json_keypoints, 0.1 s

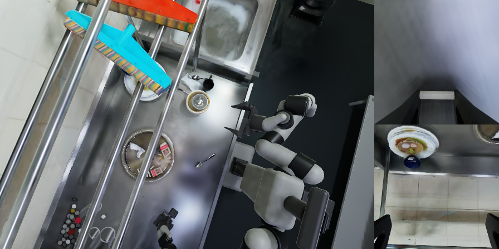R 275 -247 403, 79 -2 -61, 1 100 -3, 89. L 401 384 0, 5 -11 -99, -92 38 -9, 30. Camera 420 -110 1081, 2 -8 -100, -95 -31 0
{"right": {"points": [180.0, -243.9, 476.0, 274.5, -301.3, 404.5, 275.8, -192.5, 401.7]}, "left": {"points": [394.9, 397.0, 119.0, 378.1, 393.4, -2.4, 424.6, 374.4, 2.2]}}

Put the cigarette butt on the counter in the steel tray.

{"left": {"points": [394.9, 397.0, 119.0, 382.0, 391.8, -2.1, 421.1, 375.8, 1.8]}}
